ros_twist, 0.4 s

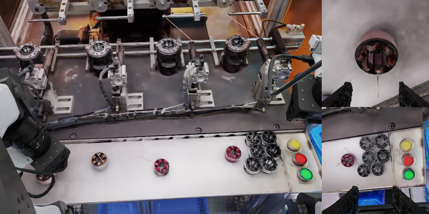R 176 -217 181, 24 7 -97, -17 -98 -11, 36. L 187 271 35, 11 -10 -99, 68 74 0, 49. Camera -117 56 622, 60 -3 -80, -6 -100 0

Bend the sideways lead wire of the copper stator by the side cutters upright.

right_twist: {linear: {x: 0.000, y: 0.000, z: 0.000}, angular: {x: 0.00, y: 0.00, z: 0.00}}
right_gripper: {position: 0.037}
left_twist: {linear: {x: 0.000, y: 0.000, z: 0.000}, angular: {x: 0.00, y: 0.00, z: 0.00}}
left_gripper: {position: 0.048}
